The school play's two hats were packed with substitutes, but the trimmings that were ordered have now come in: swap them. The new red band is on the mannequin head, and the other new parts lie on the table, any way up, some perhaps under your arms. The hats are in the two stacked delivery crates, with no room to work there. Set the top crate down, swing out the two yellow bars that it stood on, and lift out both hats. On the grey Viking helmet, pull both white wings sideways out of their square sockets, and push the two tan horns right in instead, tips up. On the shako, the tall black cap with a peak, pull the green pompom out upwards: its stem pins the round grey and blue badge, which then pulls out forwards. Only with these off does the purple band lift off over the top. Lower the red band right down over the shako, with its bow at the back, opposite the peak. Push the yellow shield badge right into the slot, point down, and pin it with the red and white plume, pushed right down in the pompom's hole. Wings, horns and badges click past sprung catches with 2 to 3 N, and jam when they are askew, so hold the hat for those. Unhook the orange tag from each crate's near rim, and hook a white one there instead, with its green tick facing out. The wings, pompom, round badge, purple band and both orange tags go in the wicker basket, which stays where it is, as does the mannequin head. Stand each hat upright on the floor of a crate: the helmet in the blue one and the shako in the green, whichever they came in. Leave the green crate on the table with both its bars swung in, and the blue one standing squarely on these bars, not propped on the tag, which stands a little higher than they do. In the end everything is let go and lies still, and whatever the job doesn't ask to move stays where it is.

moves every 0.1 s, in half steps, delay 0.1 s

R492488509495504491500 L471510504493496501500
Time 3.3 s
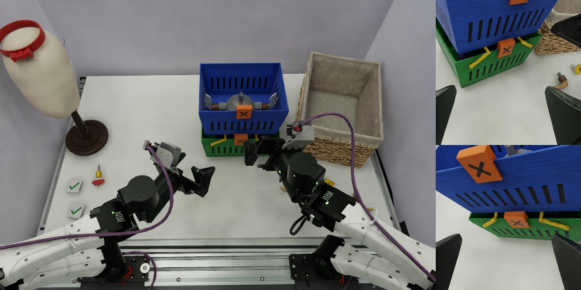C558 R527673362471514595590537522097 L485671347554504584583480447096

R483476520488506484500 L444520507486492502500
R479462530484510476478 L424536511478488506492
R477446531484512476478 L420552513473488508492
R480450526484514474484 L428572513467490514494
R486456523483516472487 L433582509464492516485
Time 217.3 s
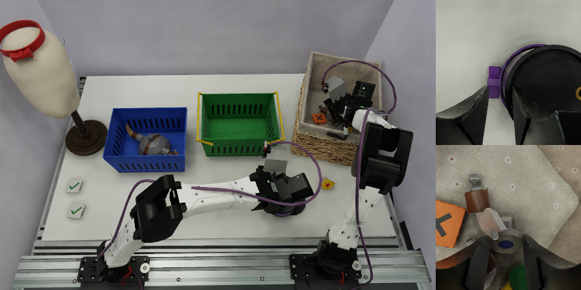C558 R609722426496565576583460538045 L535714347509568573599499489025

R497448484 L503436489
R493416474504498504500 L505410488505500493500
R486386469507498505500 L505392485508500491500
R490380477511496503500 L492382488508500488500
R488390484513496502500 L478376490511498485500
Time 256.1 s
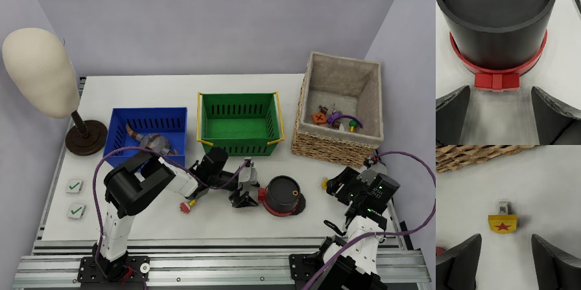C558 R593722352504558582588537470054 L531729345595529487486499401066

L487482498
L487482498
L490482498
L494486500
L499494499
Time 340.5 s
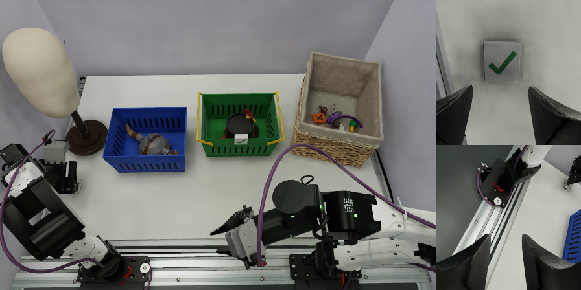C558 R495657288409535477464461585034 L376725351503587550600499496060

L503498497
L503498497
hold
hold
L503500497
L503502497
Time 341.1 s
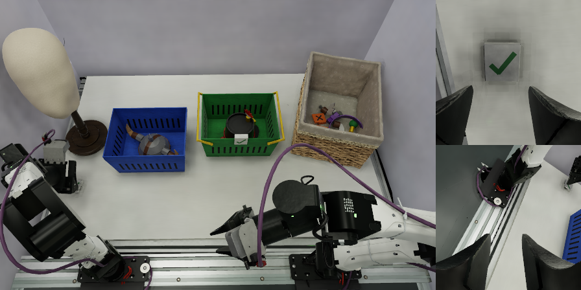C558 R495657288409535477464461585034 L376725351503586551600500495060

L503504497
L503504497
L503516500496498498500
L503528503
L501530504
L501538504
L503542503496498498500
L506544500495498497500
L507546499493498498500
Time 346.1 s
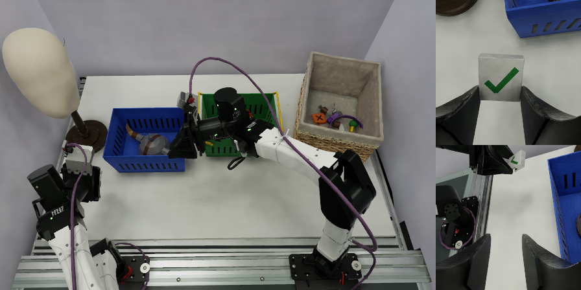C558 R463673355403519488496536593034 L407699346500554584599513492042

R437498519484502506500 L551436533538494498490
R435498505490500504500 L547432538541492498490
R445496496494500503500 L535440536536488498490
R461492495 L532436539541486498490
R479496497 L529432541544482498490
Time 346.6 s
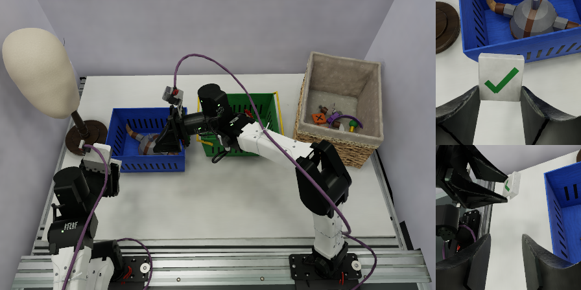C558 R453674359402517487495543590034 L422692350508538592598513486042

R489496502 L521438535541482501490
R490498501 L529428533548484500490
R490498501 L527420530552482499490
R490498501 L517424525548480497490
R492498500 L523426517547484495490
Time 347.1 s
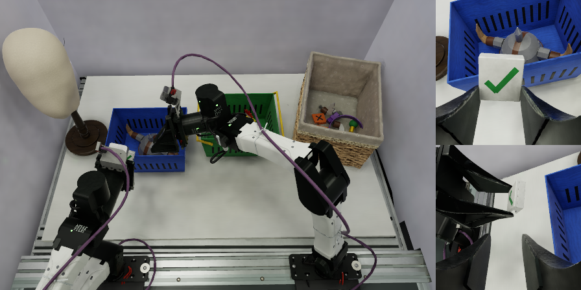C558 R452674359402516487496544590034 L434686355511521597597518486042

R493500498 L514432512546480494490
R496500498 L515444508541482495490
L515452505536486498490
L498454507527482497490
L493460504523482496490
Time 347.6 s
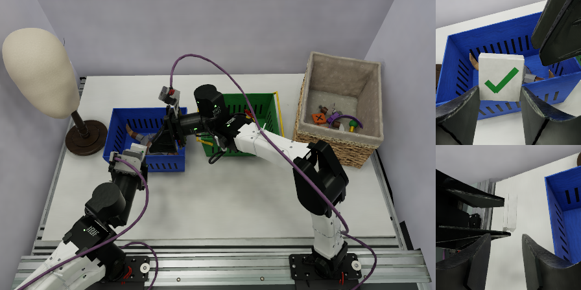C558 R451674359402516488496544590034 L442681356510503599597520490042

L496468498519486494490
L500478494514490495490
L500482494513490496490
L502484496511490498490
L503488495511492498490
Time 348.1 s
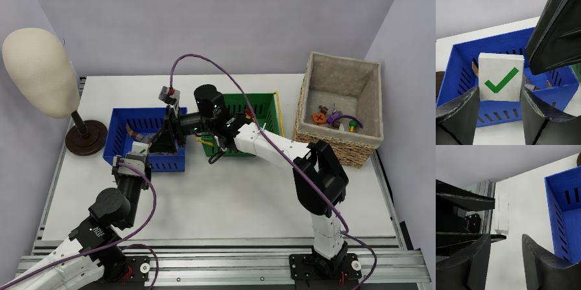C558 R451674359402516488496544590034 L444678355507495600598520494042

L500490497509492498490
L493488498507492496490
L490484501507492496490
L490486501506494497490
L493488501506496497490
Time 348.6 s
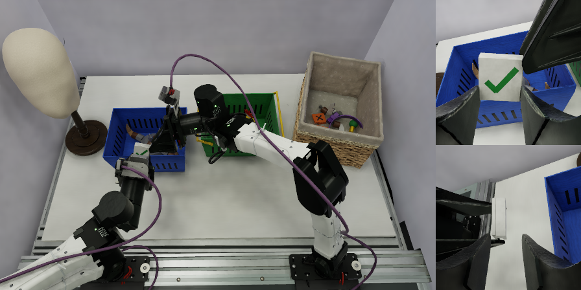C558 R451674359402516488496544590034 L445678354506493600598520496042

L494492500504496499490
L494494500
L497496500
hold
hold
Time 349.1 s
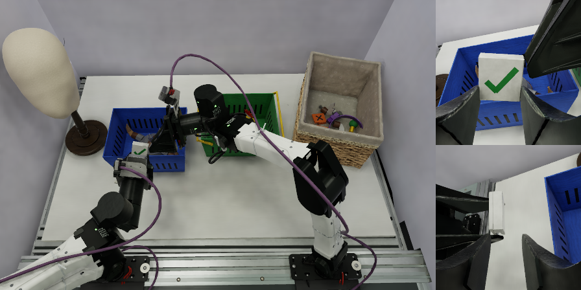C558 R451674359402516488496544590034 L444677354503491600598519498042

hold
hold
R499492496503500506505
R498486491507500510505
R498482489508500515505
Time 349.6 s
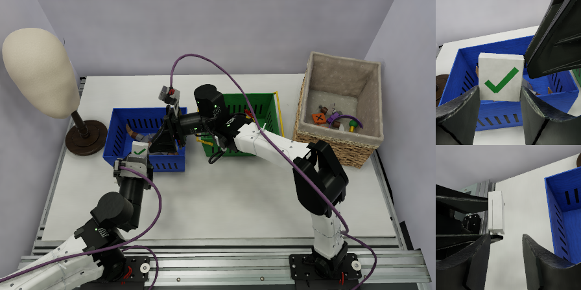C558 R451673359402515488496543590036 L444676354503491600598519499042

R499484484508500515500
R501490483504500510500
R501488483504500507500
R502486485
R504490486
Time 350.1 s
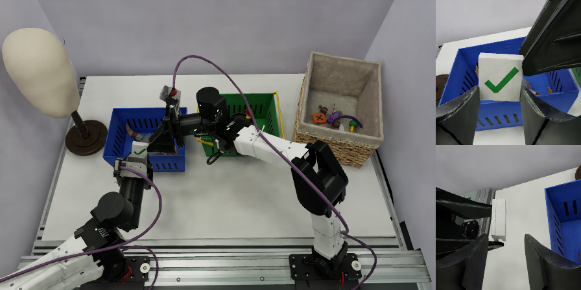C558 R450672359401509488493539592039 L444677354503491600598519499042

R506494486
R506494486
R505492488
R505484490
R504480496
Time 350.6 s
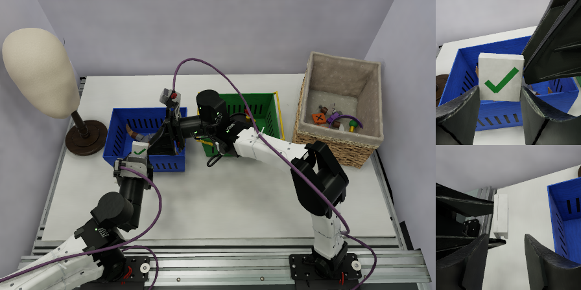C558 R450673358401510488493540591039 L444677354503491600598519499042

R504486499
hold
R500508503
R498510504
R498510504
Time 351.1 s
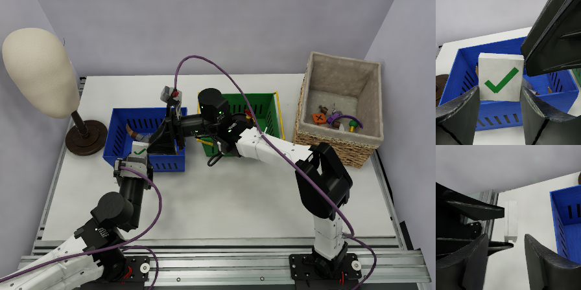C558 R450669357401508488492538592039 L444677354503491600598519499042

R500510503
R500510503
R500510503
R500510503
R500508503
R500508503
R489512502
R479514503
R479514503
R472512501
R470500500
R470490500
R470486500
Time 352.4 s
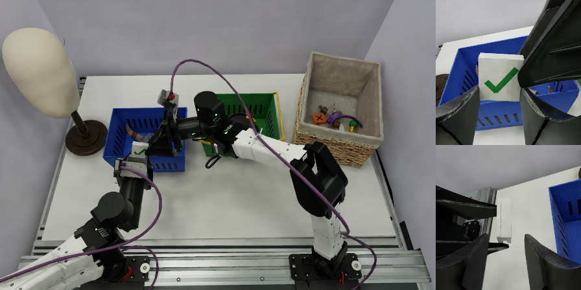C558 R448673357401510488493540591039 L444677354503491600598519499042

R472490501
R476492500
R476494500
R477496499
R479494500
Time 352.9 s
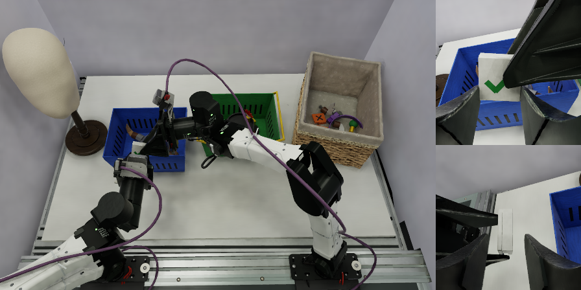C558 R445672357401509489493539592039 L444677354503491600598519499042

R484496501
R487496501
R489496499
R489496499
R490496501
R490496501499498501486
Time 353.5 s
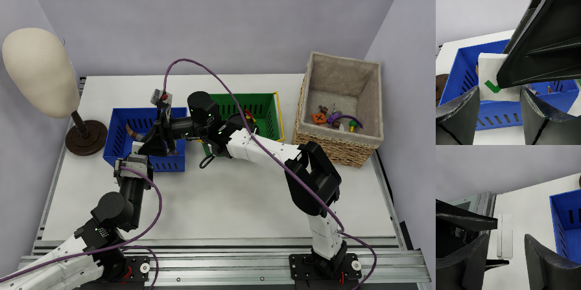C558 R444672357401509489493539592039 L444677354503491600598519499042

R494498500497498500486
R497502500499498499489
R500502497
hold
hold
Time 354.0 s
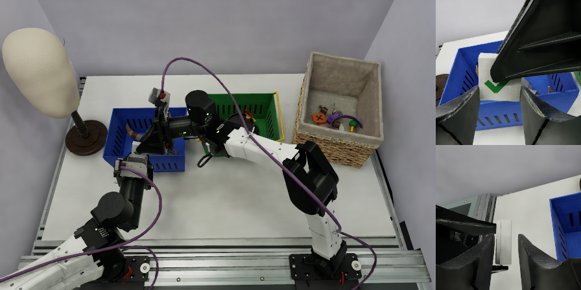C558 R443672357401508488493539592026 L444677354503491600598519499042

hold
R501498499500500500475
R500498500501500501475
R500498500501500501484
R501498501501500501487
